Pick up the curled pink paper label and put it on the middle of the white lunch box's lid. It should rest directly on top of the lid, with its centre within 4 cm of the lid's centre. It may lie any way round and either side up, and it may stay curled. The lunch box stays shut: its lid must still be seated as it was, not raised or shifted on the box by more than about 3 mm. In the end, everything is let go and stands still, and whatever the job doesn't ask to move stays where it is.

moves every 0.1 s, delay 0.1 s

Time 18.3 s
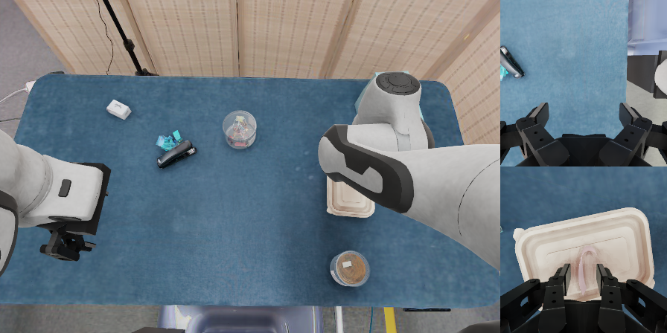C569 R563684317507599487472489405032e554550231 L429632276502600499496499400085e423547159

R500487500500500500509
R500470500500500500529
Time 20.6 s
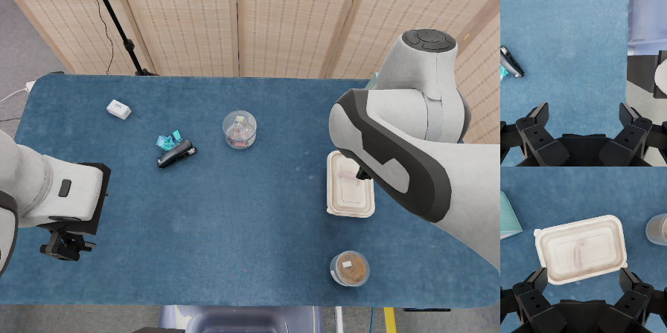C569 R563661317507599486471489405085e552544219 L429632276502600499496499400085e423547159

hold
hold
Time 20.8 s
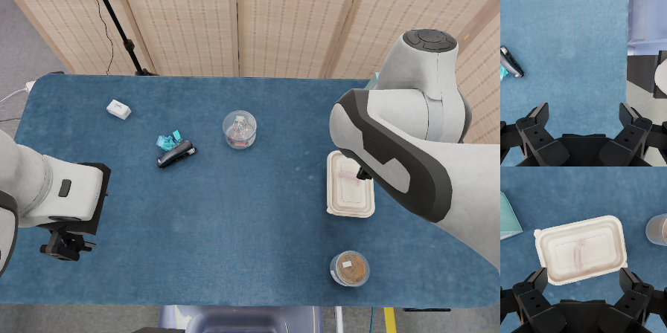C569 R563661317507599486471489405085e553544219 L429632276502600499496499400085e423547159

hold
hold
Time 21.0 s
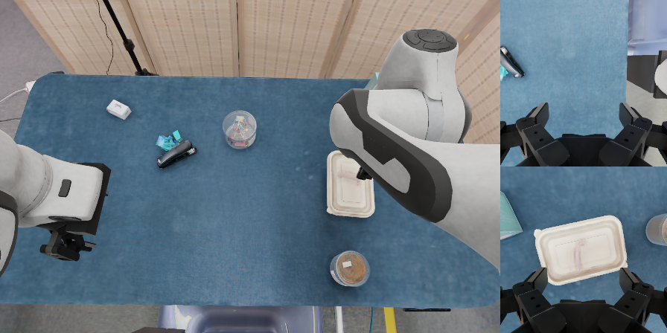C569 R563661317507599486471489405085e553544219 L429632276502600499496499400085e423547159

hold
hold
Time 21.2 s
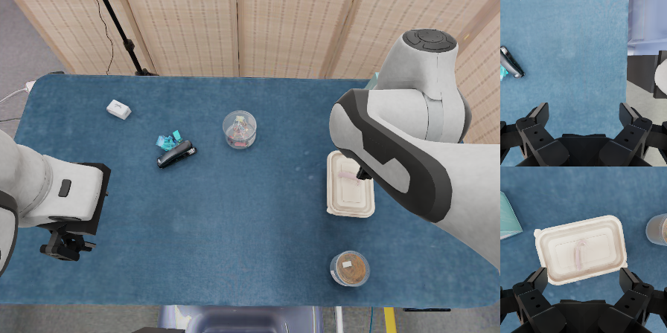C569 R563661317507599486471489405085e553544219 L429632276502600499496499400085e423547159

hold
hold
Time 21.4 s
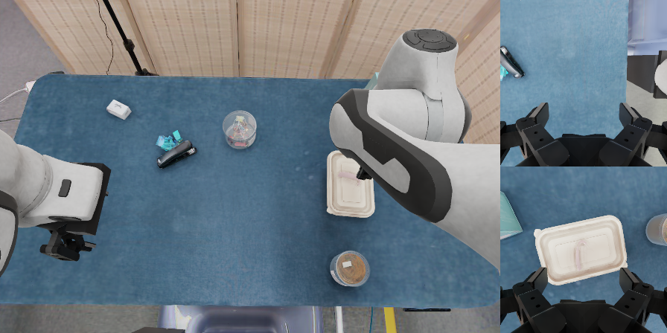C569 R563661317507599486471489405085e553544219 L429632276502600499496499400085e423547159

hold
hold
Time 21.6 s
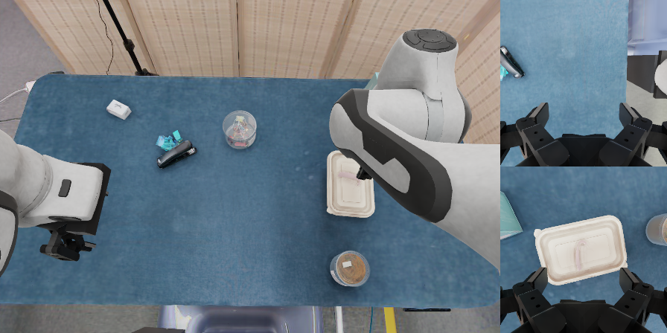C569 R563661317507599486471489405085e553544219 L429632276502600499496499400085e423547159

hold
hold
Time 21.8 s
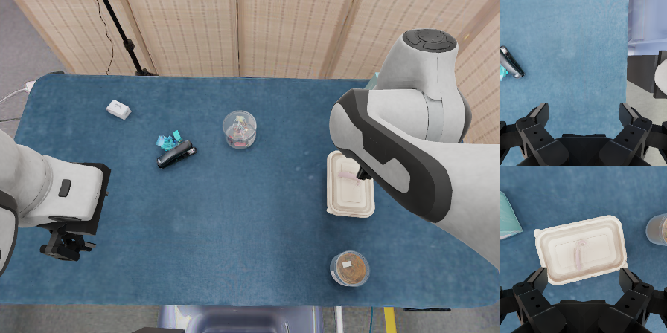C569 R563661317507599486471489405085e553544219 L429632276502600499496499400085e423547159

hold
hold
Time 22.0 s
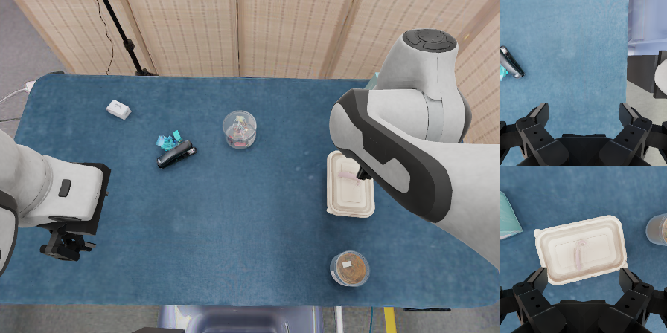C569 R563661317507599486471489405085e553544219 L429632276502600499496499400085e423547159

done
